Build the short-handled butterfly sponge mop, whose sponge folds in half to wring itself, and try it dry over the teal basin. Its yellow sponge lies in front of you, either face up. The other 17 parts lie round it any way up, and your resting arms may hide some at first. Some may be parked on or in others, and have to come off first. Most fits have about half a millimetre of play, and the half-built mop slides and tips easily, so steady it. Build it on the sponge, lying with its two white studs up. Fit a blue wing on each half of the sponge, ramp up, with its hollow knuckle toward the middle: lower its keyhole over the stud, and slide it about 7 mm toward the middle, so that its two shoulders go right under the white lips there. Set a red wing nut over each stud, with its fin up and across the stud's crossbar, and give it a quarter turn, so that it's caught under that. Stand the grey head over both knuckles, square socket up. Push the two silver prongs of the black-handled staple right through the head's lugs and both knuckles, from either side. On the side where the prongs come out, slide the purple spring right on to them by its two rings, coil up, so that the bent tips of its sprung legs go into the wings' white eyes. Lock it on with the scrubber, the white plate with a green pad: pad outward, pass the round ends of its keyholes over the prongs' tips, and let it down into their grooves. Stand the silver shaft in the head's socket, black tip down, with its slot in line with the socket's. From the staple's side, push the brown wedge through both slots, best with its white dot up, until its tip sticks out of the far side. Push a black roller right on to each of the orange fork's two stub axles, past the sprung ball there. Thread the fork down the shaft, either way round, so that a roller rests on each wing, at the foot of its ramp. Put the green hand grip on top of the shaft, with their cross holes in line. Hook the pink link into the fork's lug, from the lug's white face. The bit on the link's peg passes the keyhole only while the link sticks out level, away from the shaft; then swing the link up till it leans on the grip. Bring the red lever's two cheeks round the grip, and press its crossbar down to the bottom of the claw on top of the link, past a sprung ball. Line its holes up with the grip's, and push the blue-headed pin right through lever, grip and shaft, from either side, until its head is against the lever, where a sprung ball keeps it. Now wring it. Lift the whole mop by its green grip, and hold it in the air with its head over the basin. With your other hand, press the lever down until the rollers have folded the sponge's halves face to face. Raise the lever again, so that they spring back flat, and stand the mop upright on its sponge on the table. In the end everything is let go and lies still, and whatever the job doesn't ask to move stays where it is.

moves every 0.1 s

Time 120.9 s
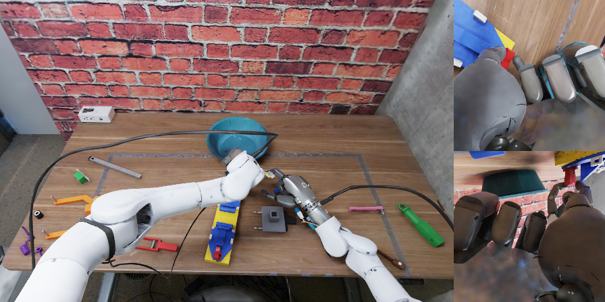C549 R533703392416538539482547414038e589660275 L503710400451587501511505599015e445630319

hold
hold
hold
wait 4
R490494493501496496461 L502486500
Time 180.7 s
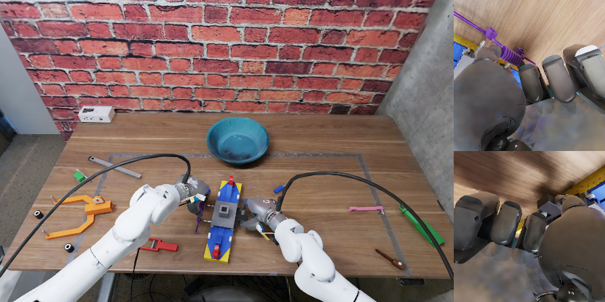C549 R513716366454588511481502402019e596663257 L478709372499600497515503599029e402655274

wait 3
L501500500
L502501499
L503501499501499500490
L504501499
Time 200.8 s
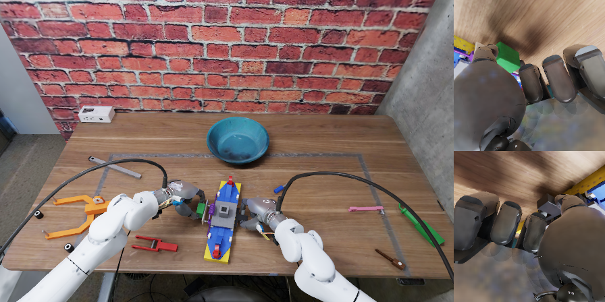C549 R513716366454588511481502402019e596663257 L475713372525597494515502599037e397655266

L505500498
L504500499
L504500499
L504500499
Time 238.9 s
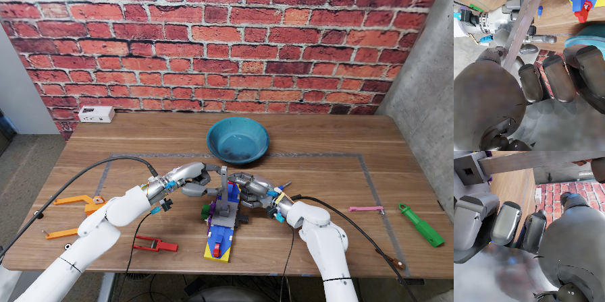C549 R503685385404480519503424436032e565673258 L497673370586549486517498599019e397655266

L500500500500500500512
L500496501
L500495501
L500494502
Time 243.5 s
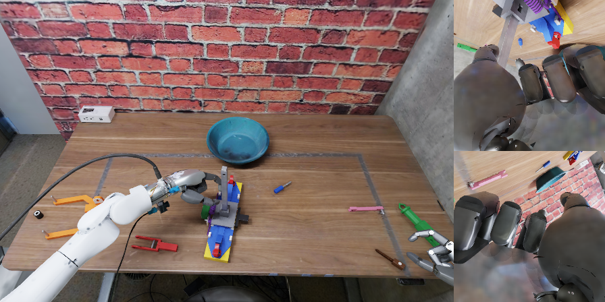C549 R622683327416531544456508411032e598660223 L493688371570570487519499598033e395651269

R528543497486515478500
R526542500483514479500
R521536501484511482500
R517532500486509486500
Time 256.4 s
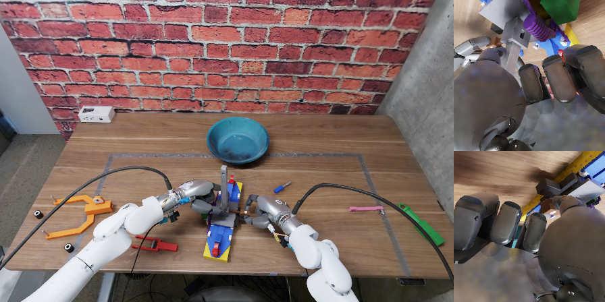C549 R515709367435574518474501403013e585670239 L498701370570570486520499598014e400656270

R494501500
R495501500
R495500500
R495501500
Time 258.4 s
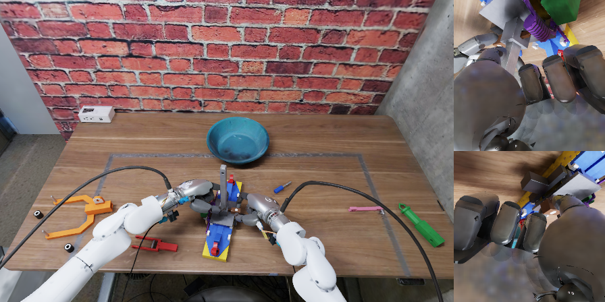C549 R508709369436574519474501404013e580672243 L498701371570570487519499598014e400656270

R500500500 L502500499
R500500500500500500490 L502500498
L502500498
L502500498
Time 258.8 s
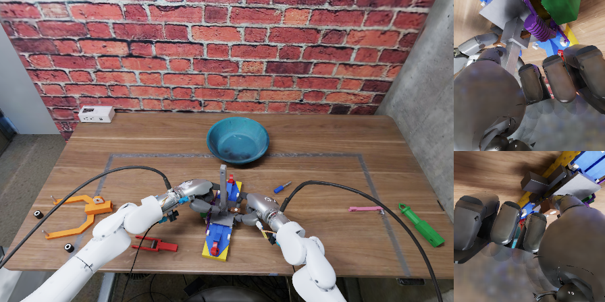C549 R507709369436574518474501404013e580672243 L498701371570570487519499598014e400656270

L502500498
L502500498
L502500498
L502500498
L502500498
L502500498
L502500498
L502500498
L502500498
L502500498
R500500500500500500518 L502500498
R500500500500500500518 L502500498
R500500500500500500513 L502500498
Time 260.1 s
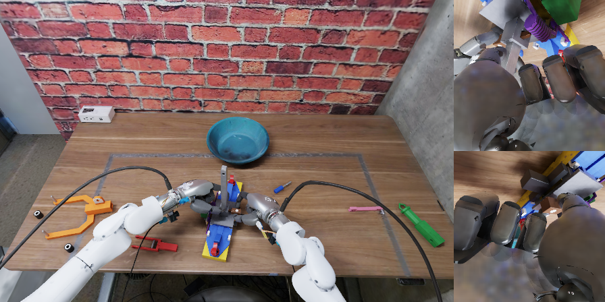C549 R508709369436574519473501404024e580672243 L498701370570570486520499598014e400656270

hold
hold
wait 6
L499500501500499500516
L499500501500499500516
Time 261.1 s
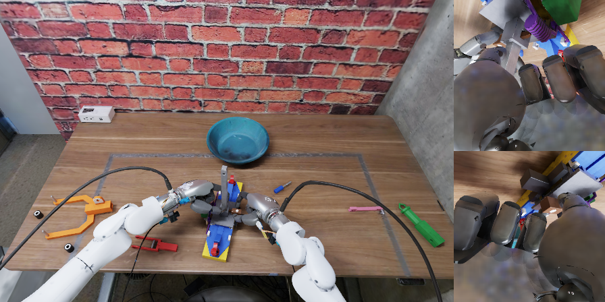C549 R508709369436574519473501404025e580672243 L498701370570570486519500598019e400656270

L499500501500500500513
L500498502
L499498502
L499497503
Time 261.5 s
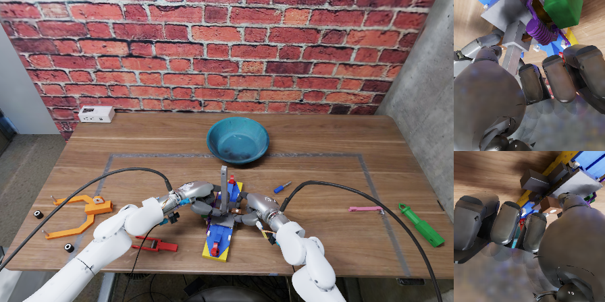C549 R508709369436574519473501404025e580672243 L498702369570570486520500598026e400656269

L499497503
L499497503
L499497503
L499498503
L499499502
hold
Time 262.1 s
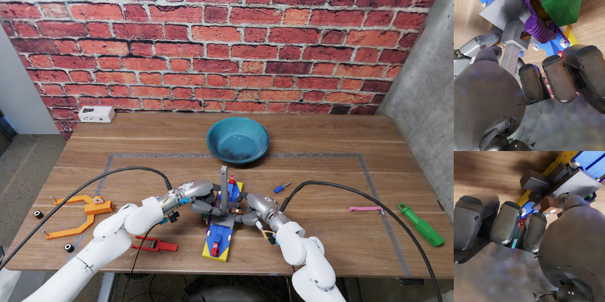C549 R508709369436574519473501404025e580672243 L498701370570570486520500598026e400656270

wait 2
R508491497 L492491502
R516482495 L485484503
R534476498500500497500 L471478506500499502515
R545476499499499494500 L463478505500499503515
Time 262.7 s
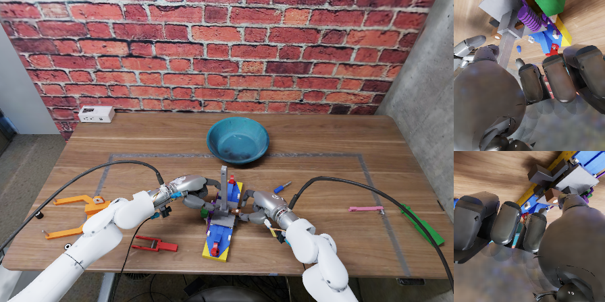C549 R515702367437576516475500403025e586669242 L491695371570570486519500598036e396652269

R558479502498499491500 L451482508499497506508
R563484504497499489500 L445488508498496508500
R567487505498498487500 L439492510498495510500
R567485505498498487500 L437495510498495510500
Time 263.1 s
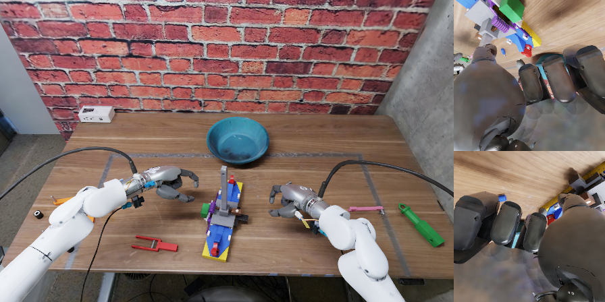C549 R538697367449585510479499402025e599662243 L470690376563577488514504599039e387643268

R569483506498498487500 L434497510498494511500
R569482505498498488500 L431500511497493512500
R570482505499498487500e533467504 L430502510496493512500
R570481505499499487500e531465503 L429502510496493512500
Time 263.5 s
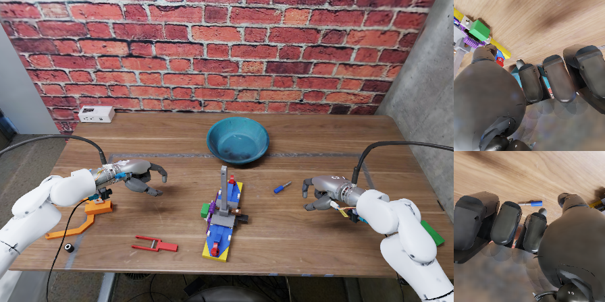C549 R561691367462592506482499402025e610653245 L447689380553584490505509599039e381634266

R569480503498498486500 L429501510497492512500
R568478503498498486500 L430500511497492512500
R566476503499498486500 L430501509497492512500
R564475503499498486500 L430502508497491512500
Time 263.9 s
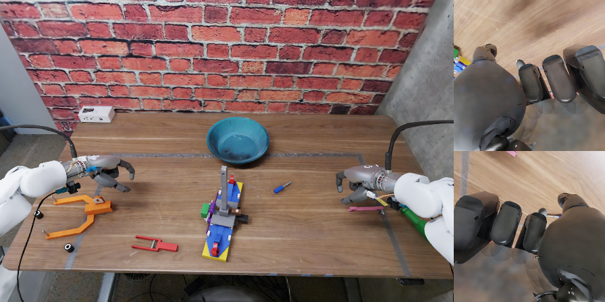C549 R590682367482598501487499401025e620639246 L416691384538592491491514599039e378626267

R556477502499498487500 L430502507497491512500e498494501
R549479502500498488500 L431503506497490513500e500498503
R536486501500498491500 L434502505497489512500
R528493500500499492500 L435503504497489512500
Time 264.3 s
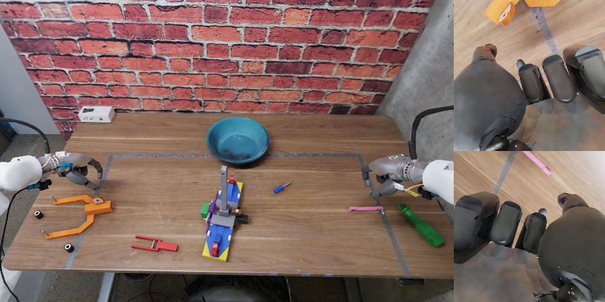C549 R606675367497600500490500400025e624631247 L389693387522597491475515596039e377624268

R515499500500500496500 L433505501497489512500
R506500500 L434507499496488513500
R502500500 L435509495496487514500e502504503
L438509494497486514500e503507503
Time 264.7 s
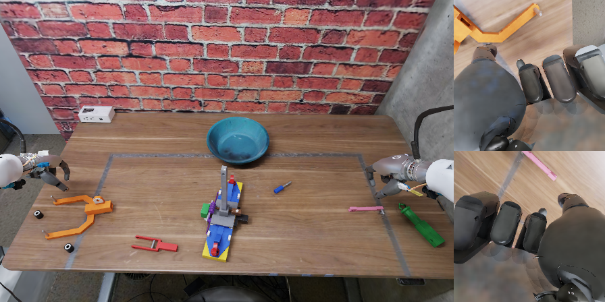C549 R609675367499600500490500400025e624630247 L362695387503599489457512589039e377623269

L445514491497484513500
L447520486496483514500
L462524483497485513500
L474525483498486512500
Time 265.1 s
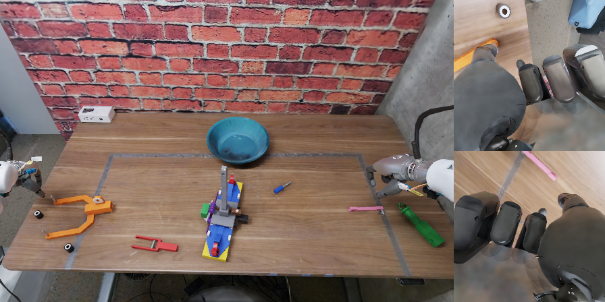C549 R609675367499600500490500400025e624630247 L341701383486598485436503576039e378626269

L492527486498490508500
L506528489498494505500
L509518494498498502500
L506509496
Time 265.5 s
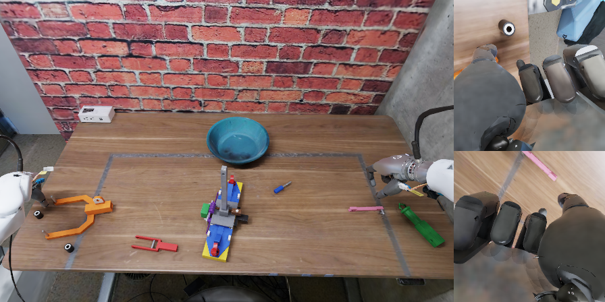C549 R609675367499600500490500400025e624630247 L341709379482597482430500571039e380631269

L501502499
hold
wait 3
L496506494
L492511488501500501500
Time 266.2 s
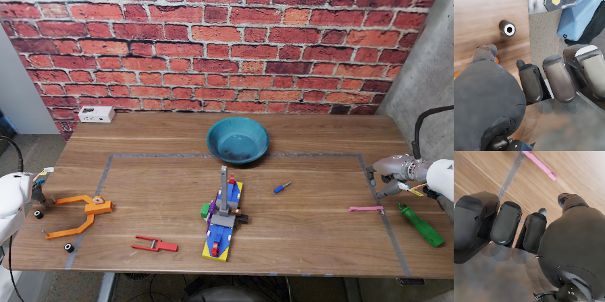C549 R609675367499600500490500400025e624630247 L340710379481597483430499571039e380631268

L489515484
L490515484
L493511488
L494510492
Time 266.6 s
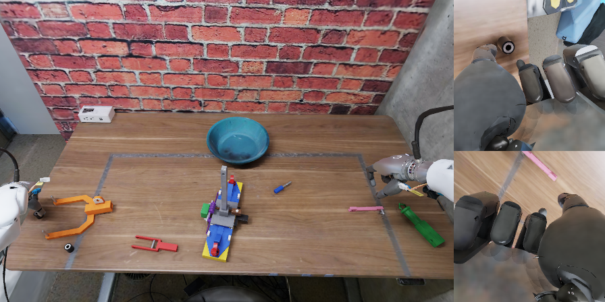C549 R609675367499600500490500400025e624630247 L337715374481597483430499571039e380632265

L496510495
L498510496
L499509496
L499509497
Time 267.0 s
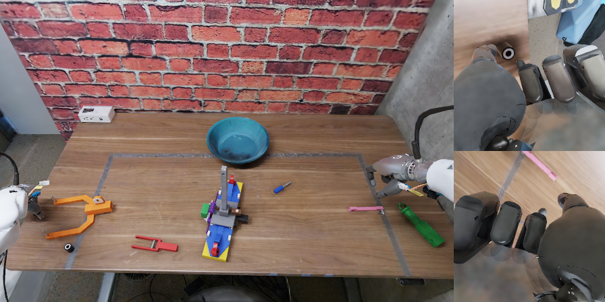C549 R609675367499600500490500400025e624630247 L336718373481597483430499571039e380633265

L498509497
L499506498
L499503500
L500502500e502505499
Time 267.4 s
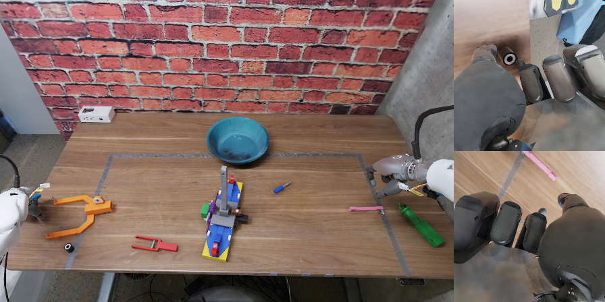C549 R609675367499600500490500400025e624630247 L336720373480596483430499571039e380633265

hold
L500502499
L499501499500499500460
L499501499500499500460
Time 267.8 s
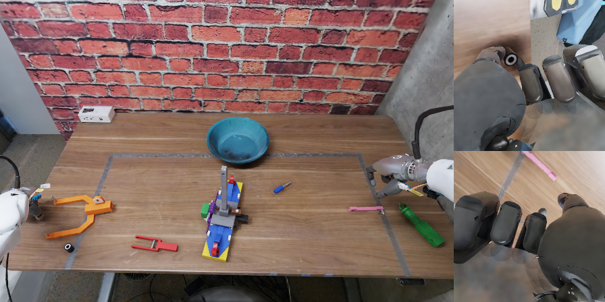C549 R609675367499600500490500400025e624630247 L335720372481597483430499571018e381634265

L500500500500500500484
L501500500500500500484
L501500500500500500484
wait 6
L500486500
L500472500
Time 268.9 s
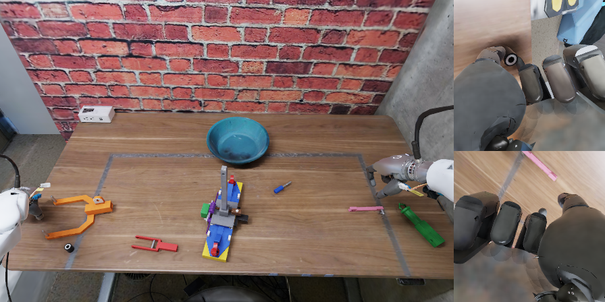C549 R609675367499600500490500400025e624630247 L336718372481597482429500571018e380633265

L504458512502504501490
L511453521502509501490
L518468528501512501490
L519482531502512501490
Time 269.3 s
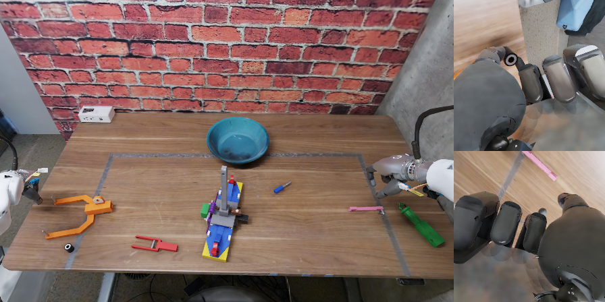C549 R609675367499600500490500400025e624630247 L341704380478597486439497579018e378628265

L516500524501509501490
L511510517501506500490
L506509508e506510506
L501503503e504507502
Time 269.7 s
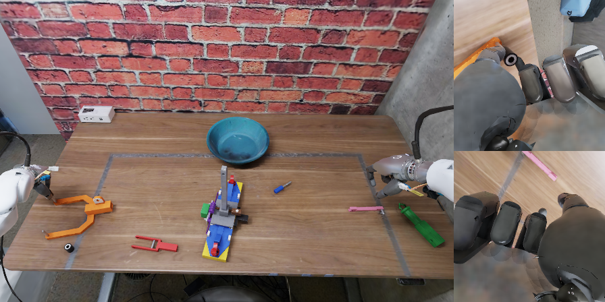C549 R609675367499600500490500400025e624630247 L346706385476597489445496583018e380630268

L499499501
hold
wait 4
L499502499
L500503499
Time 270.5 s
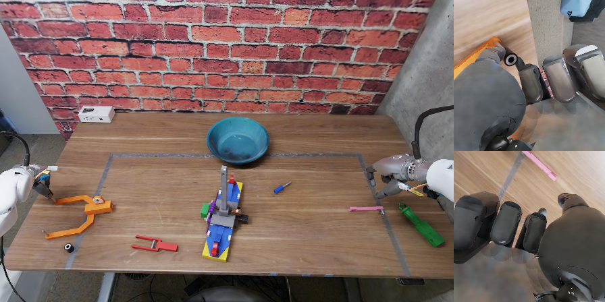C549 R609675367499600500490500400025e624630247 L345706385477597489445496583018e380631268

L501503499
L501503500
L500503500
L500502501
